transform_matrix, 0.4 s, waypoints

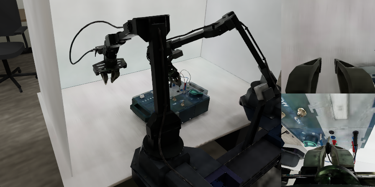R 311 -74 137, -29 -58 -76, 95 -24 -18, 7. L 462 226 177, 32 -2 -95, -7 -100 0, 25. Camera -363 627 672, 69 -49 -53, -58 -82 0
right matrix: 0.072 0.954 -0.290 0.311 0.781 -0.235 -0.579 -0.074 -0.620 -0.185 -0.762 0.137; gripper: 0.007
left matrix: 0.946 -0.074 0.317 0.462 -0.070 -0.997 -0.022 0.226 0.318 -0.002 -0.948 0.177; gripper: 0.025

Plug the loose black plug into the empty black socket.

right matrix: 0.092 0.956 -0.278 0.316 0.783 -0.242 -0.572 -0.073 -0.615 -0.165 -0.771 0.140; gripper: 0.000
left matrix: 0.946 -0.073 0.317 0.462 -0.069 -0.997 -0.023 0.226 0.318 0.000 -0.948 0.177; gripper: 0.024
